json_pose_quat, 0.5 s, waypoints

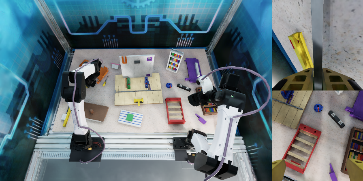R 199 -305 253, 53 24 -81, 41 -91 0, 74. L 394 385 34, -1 63 -78, -30 -74 -60, 9. Camera -152 -7 942, 48 2 -88, 0 -100 -2
{"right": {"position": [0.199, -0.305, 0.253], "rotation": [0.066, -0.931, -0.202, -0.298], "gripper": 0.074}, "left": {"position": [0.394, 0.385, 0.034], "rotation": [0.329, -0.932, 0.139, 0.056], "gripper": 0.009}}

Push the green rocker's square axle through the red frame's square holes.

{"right": {"position": [0.200, -0.305, 0.254], "rotation": [0.065, -0.931, -0.202, -0.298], "gripper": 0.075}, "left": {"position": [0.394, 0.386, 0.018], "rotation": [0.384, -0.918, 0.084, 0.047], "gripper": 0.000}}
